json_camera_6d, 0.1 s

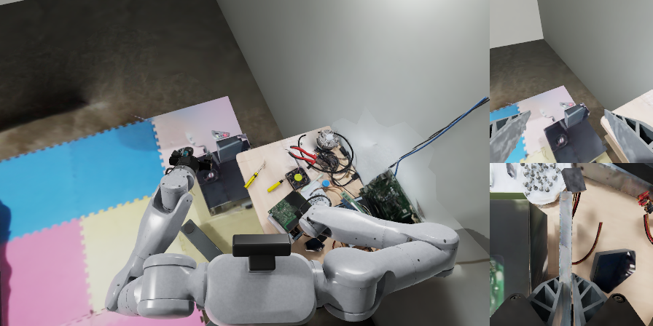R 241 255 1188, 7 33 94, 66 69 -29, 4. L -173 -41 1106, 11 -53 84, 99 13 -5, 83. Camera 1268, 2 -40 -92
{"right": {"position": [0.241, 0.255, 1.188], "rotation": [0.746, -0.644, 0.170, 0.662, 0.689, -0.294], "gripper": 0.004}, "left": {"position": [-0.173, -0.041, 1.106], "rotation": [0.077, -0.838, -0.540, 0.991, 0.126, -0.053], "gripper": 0.083}}

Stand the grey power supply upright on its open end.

{"right": {"position": [0.247, 0.240, 1.186], "rotation": [0.628, -0.750, 0.206, 0.776, 0.585, -0.235], "gripper": 0.000}, "left": {"position": [-0.173, -0.041, 1.106], "rotation": [0.077, -0.838, -0.540, 0.991, 0.126, -0.053], "gripper": 0.083}}
